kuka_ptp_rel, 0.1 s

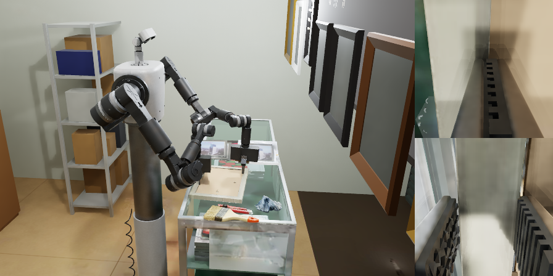R joints -54 81 27 -108 38 112 -12, 293 -122 31, 1 0 -100, 100 -9 1, 24. L joints -130 -111 150 -59 -27 98 31, 525 14 39, -4 0 -100, -100 6 4, 0. Camera 511 -1779 877, -9 93 -34, 100 10 0

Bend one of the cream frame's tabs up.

R: PTP_REL {A1 -0.10, A2 -0.07, A3 -0.07, A4 -0.38, A5 -0.09, A6 0.16, A7 0.38}
R: GRIP(0.0)
L: PTP_REL {A1 -0.47, A2 -0.04, A3 -0.29, A4 0.37, A5 -0.31, A6 -0.03, A7 0.33}
